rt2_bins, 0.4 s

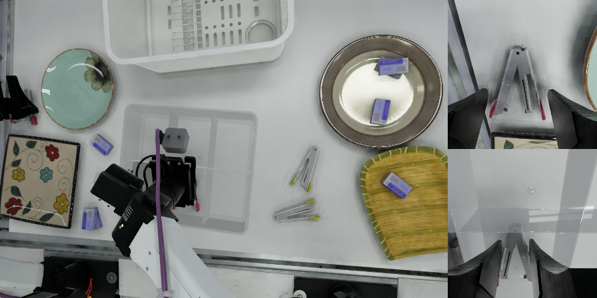R 239 27 32, 38 -2 -92, -7 -100 0, 31. L 412 474 19, 32 -1 -95, -6 -100 -1, 70. Camera 298 -197 707, 2 20 -98, 1 -98 -20

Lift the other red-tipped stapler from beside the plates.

0 128 128 128 128 128 128 120 129 128 129 128 128 128 171
